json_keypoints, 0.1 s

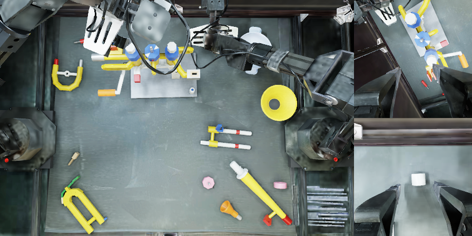R 349 -122 25, 50 3 -87, 4 -100 -2, 47. L 226 75 356, 8 -28 -96, -91 38 -19, 48. Camera 1 -5 857, 8 -2 -100, 0 -100 2
{"right": {"points": [288.9, -125.8, 129.0, 347.5, -88.4, 25.6, 350.2, -155.0, 24.5]}, "left": {"points": [216.5, 108.5, 470.7, 195.4, 88.4, 349.4, 256.8, 62.5, 362.0]}}

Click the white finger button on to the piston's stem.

{"right": {"points": [293.4, -126.1, 118.1, 351.9, -89.3, 14.4, 354.1, -156.0, 13.5]}, "left": {"points": [216.5, 108.6, 470.8, 195.0, 88.6, 349.4, 257.2, 62.3, 362.2]}}
